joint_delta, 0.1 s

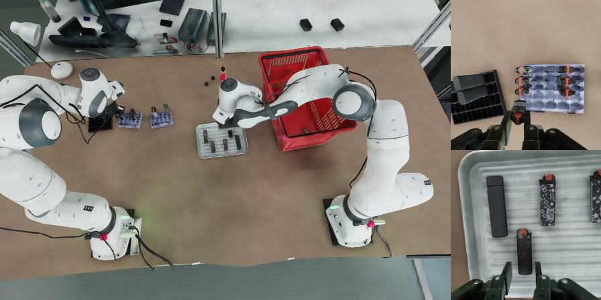R joints 8 56 48 -92 -50 125 -108, 457 -25 32, 0 0 -100, -7 100 0, 33. L joints -10 10 10 -139 19 155 -9, 519 556 103, 11 16 -98, -10 -98 -17, 19. Camera -175 15 1166, 41 -1 -91, -5 -100 -1

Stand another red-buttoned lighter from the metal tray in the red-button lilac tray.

R496500502497501505499501 L500500500500500500500481
